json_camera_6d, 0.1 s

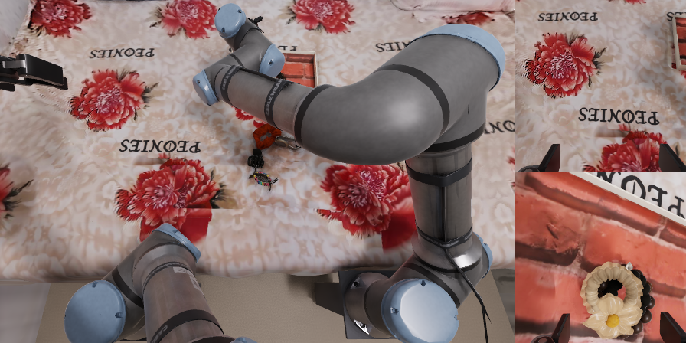R 25 -350 898, 30 3 95, 91 -31 -27, 81. L -374 -149 437, -2 -8 100, 100 -2 2, 88. Camera 763, 0 -39 -92
{"right": {"position": [0.025, -0.350, 0.898], "rotation": [-0.283, -0.951, 0.121, 0.912, -0.306, -0.274], "gripper": 0.081}, "left": {"position": [-0.374, -0.149, 0.437], "rotation": [-0.019, -0.996, -0.085, 1.000, -0.020, 0.018], "gripper": 0.088}}

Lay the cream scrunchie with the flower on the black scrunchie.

{"right": {"position": [0.026, -0.352, 0.902], "rotation": [-0.289, -0.949, 0.124, 0.906, -0.313, -0.287], "gripper": 0.081}, "left": {"position": [-0.374, -0.149, 0.437], "rotation": [-0.019, -0.996, -0.085, 1.000, -0.020, 0.018], "gripper": 0.088}}
